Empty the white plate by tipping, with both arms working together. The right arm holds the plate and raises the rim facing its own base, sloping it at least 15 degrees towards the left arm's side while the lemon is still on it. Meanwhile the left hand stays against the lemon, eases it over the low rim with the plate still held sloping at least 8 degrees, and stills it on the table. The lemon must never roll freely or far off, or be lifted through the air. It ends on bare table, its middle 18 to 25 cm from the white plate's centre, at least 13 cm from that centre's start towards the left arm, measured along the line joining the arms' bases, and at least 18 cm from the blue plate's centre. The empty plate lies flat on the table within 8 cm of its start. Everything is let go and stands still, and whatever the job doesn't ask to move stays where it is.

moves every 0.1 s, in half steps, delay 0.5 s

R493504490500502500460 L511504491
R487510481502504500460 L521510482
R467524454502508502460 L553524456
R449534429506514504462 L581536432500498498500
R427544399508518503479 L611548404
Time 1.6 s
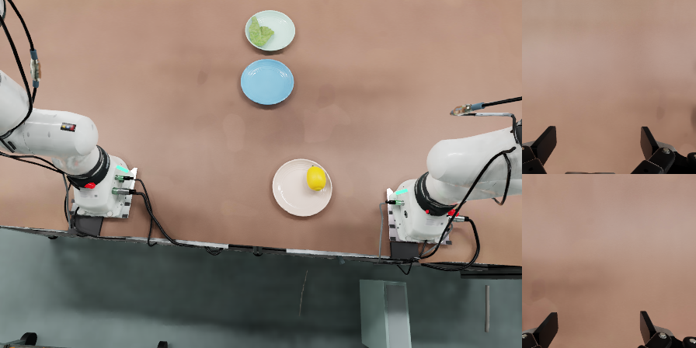C572 R645643443499600500600501498089e632590325 L385637469501600505600500493089e370591350

R411550374512522505485 L630554378502494496500
R404556359513524507500 L635558364502494496500
R405562352515526507500 L632560358504494496500
R409566352515526507500 L628562360504494496500
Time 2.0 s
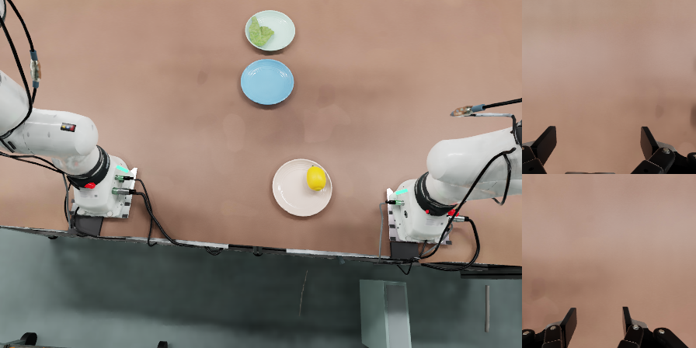C572 R643646441498600499600501497051e632589323 L388640467500600504600500492089e371591349

R412568356515526507500 L627564363504492494500
R414568360515526507500 L625566365502492494500
R416568364515528507500 L623566369502492494500
R416566366516528505500 L623566371502492494500
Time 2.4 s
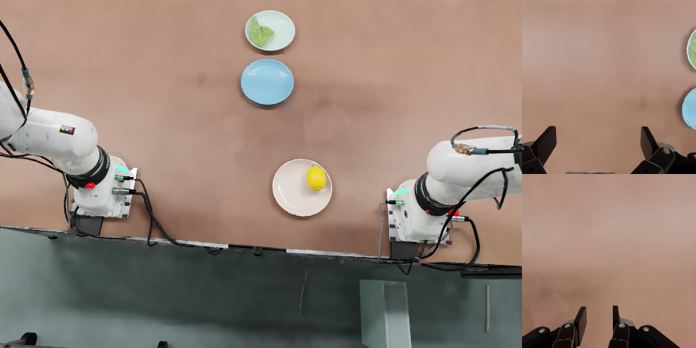C572 R631654427497600501599503488032e628589307 L409648454501600502600500493089e372589340

R418566367516528505500 L623564373504494494500
R420566369516526505500 L621564375504494494500
R423568371519526507500 L622562377504492494500
R427568373519526507500 L620562377502492494500
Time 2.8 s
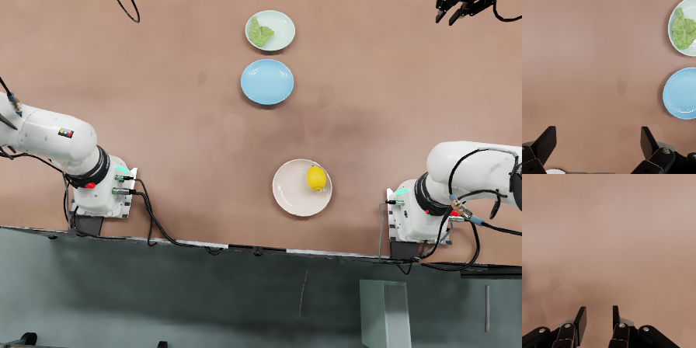C572 R618664407495600504597506478032e625593284 L430658435502600501600498495089e373588329

R429568375521528507500 L620562379502492494500
R431568377521528507500 L622564381502494494500
R433568376519528507500 L626566385500494494500
R435568376519528507500 L630570384498494494500
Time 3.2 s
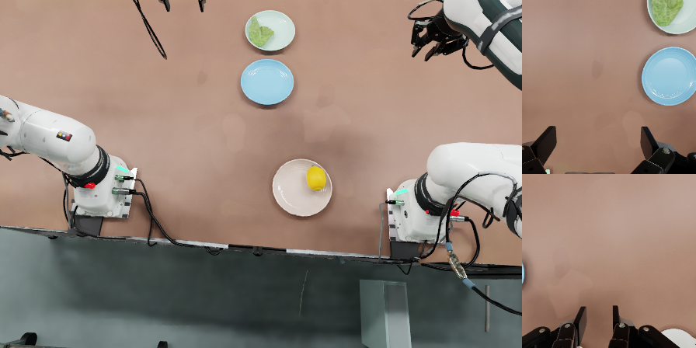C572 R604674388494600507594508467032e624604263 L452669417503600501600497496089e374589324

R437568378519526507500 L634574386496494494500
R439570382519526509500 L634578388494494494500
R440570386519526509500 L635578392496494496500
R442570390517526511500e617688486 L637576396498496498500
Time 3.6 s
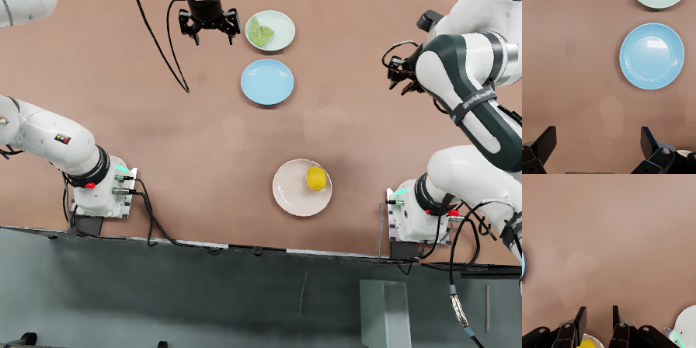C572 R591685369494599513589511456032e630622245 L470678398504600503600496498089e376589322

R442568392517526511500 L645574397496496498500
R445568398517526511500e616612526 L649574393494496496500
R443566402517526511500e611562538 L651576393494496494500
R440570394511524511500 L651580391494496494500
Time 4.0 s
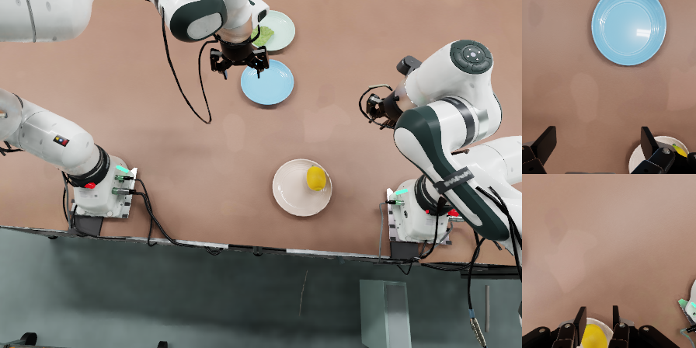C572 R579696349495598518584514447032e644643235 L489690379507600502600493501089e382590327

R432574387509522511500 L648584389494496496500
R432576391507522510500e538460525 L641582394494494496500
R434576394507522508500e511440513 L635582402496494498500
R443574402500520506500 L620574415498496498500
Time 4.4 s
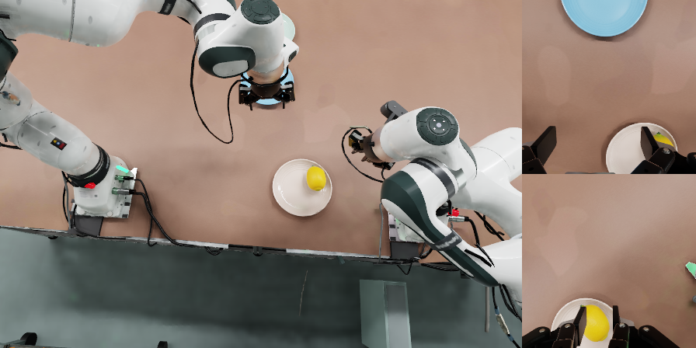C572 R569710329496596526575520437032e663662236 L510703360507600503600493502089e394594341

R451574403496518504500 L609566428500496498500
R460562423496516504500e475442494 L590550443
R466550438496514504500e473454492 L575540459502496498500
R471536458496512504500 L556524476
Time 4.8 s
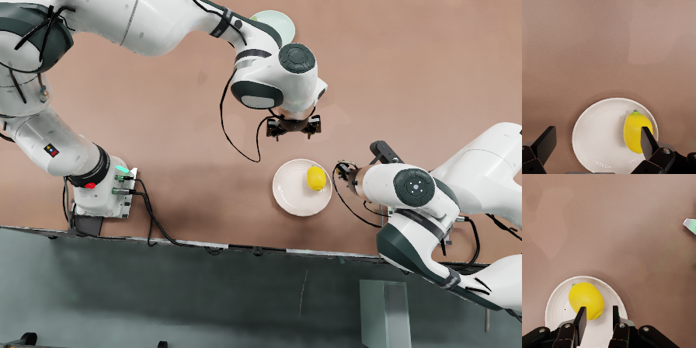C572 R561719315494594533568528432032e673666241 L526714344509600500600491504089e409602351

R478526470494510504500 L541514487
R483516483494508504500 L526504500
R485510491494506504500e484480495 L516498505506496500500
R488508495494504502500e488482497 L511496509506496500500
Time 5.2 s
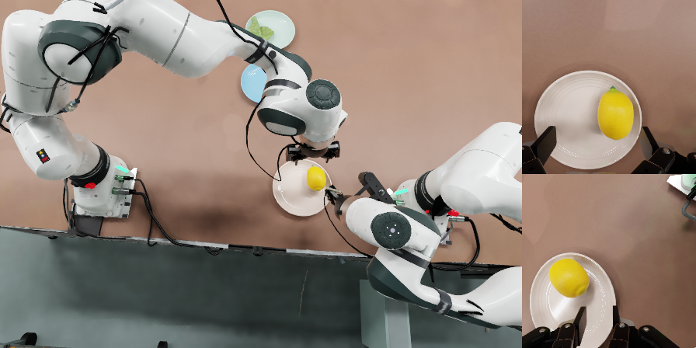C572 R554729301495593537562532428032e673660241 L541725330509600498599491505089e424614352

R489506493494504502500 L509494509506498500500
R491506493494504502500 L509494507
R490506495496504502500 L509494507
R492504495 L506496506
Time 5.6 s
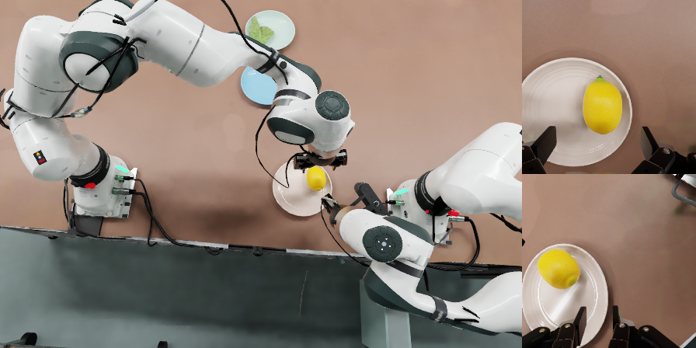C572 R553732298496593537560532426032e671657241 L545728327510599497599490506089e428618351

R494504496 L504498502
R498502498
hold
hold
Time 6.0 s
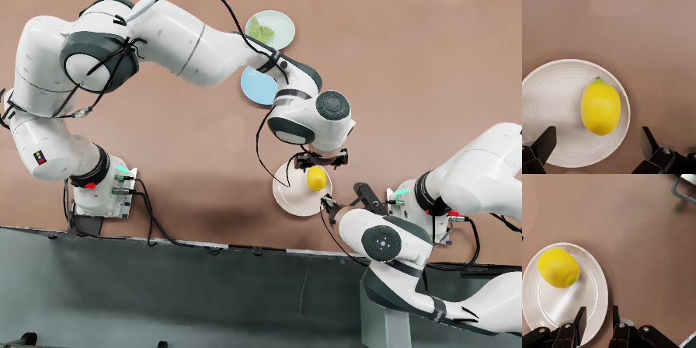C572 R552732297496593536559531426032e671656240 L546728328510599498599490506089e428618351

hold
hold
hold
hold
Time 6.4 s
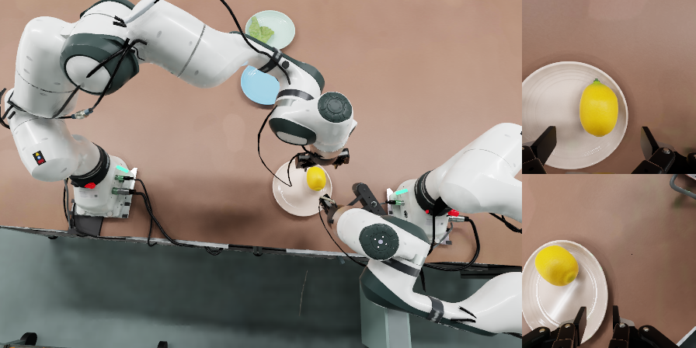C572 R551733297496594535558530425032e669655240 L546727328510599500599490506089e429619350

hold
R502508504500496502500 L500502500
R503518510500492502500 L500506500
R508538522500486500500 L500516498
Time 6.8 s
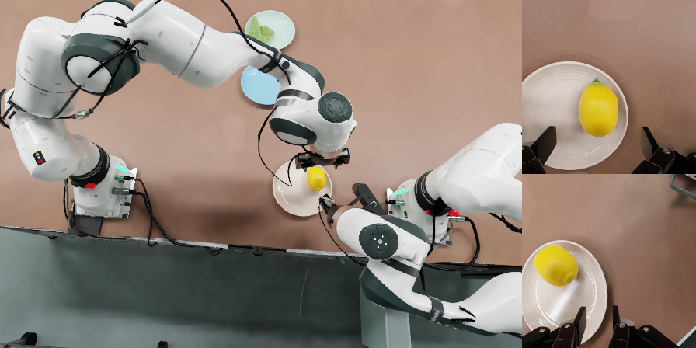C572 R552733297496594535558530424032e669655240 L546727328510599500599490506089e429619350

R512554533502480500500 L500524498
R517560541502478498500 L500538496
R519560543502478498500 L502546496
R517552537500482496500 L506558494498498498500
R512546533498486496500e479488491 L506568494
R508538528498490496500 L508568493
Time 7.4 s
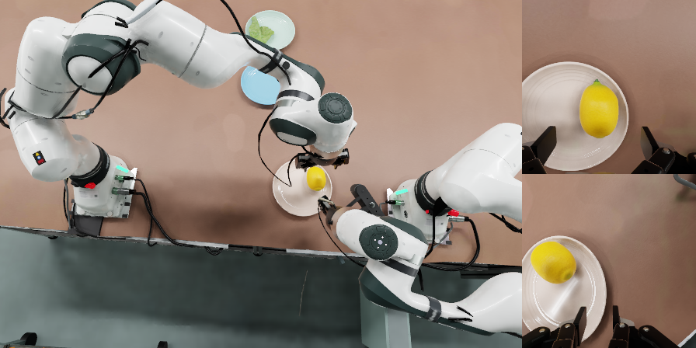C572 R551737297493594534559531426032e669656240 L546728328510600500599490506089e429619351

R504534524498494496500 L510564493
R503528520498496496500 L510554493
R501522516498496496500 L512544495
R499518512498494496500 L512532497
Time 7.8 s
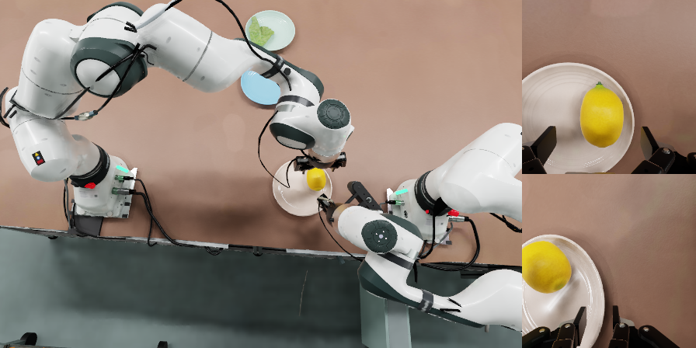C572 R552747302490593535566533432032e669658239 L545736328508600500599492506089e432623351

R495516508498494496500 L514526497
R495514508498494496490 L512518497
R493514509498494496490 L512512497
R493514509498494496491 L510506497
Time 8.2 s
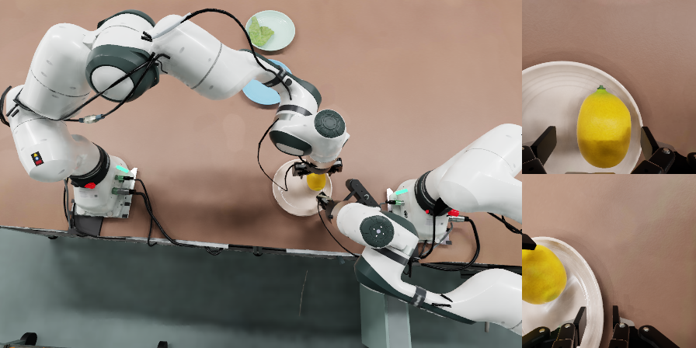C572 R553751305490593535566533432032e667658238 L545746328508600500599492507089e434627351

R493512509498494496500 L508502499
R495508508498496496500 L508500499
R496506506 L508498499
R498504504 L504500500
